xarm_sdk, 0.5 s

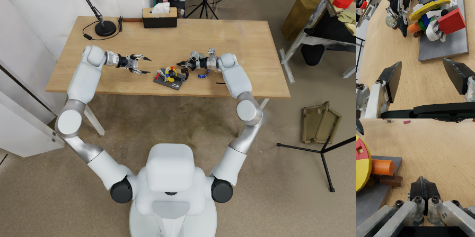R 701 -24 29, 28 90 -34, 96 -29 1, 0. L 636 134 76, 28 -82 -50, -74 15 -66, 59. Camera -131 -18 877, 48 -1 -88, 0 -100 1
right.set_servo_cartesian([701.2, -24.1, 28.7, 178.5, -70.1, 74.5])
right.set_gripper_position(0)
left.set_servo_cartesian([636.4, 133.6, 75.8, -127.1, -34.1, -138.1])
left.set_gripper_position(505)

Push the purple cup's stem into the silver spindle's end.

right.set_servo_cartesian([689.1, -13.4, 18.2, 179.1, -70.1, 74.2])
left.set_servo_cartesian([635.9, 132.5, 74.8, -127.2, -34.1, -138.2])
left.set_gripper_position(511)
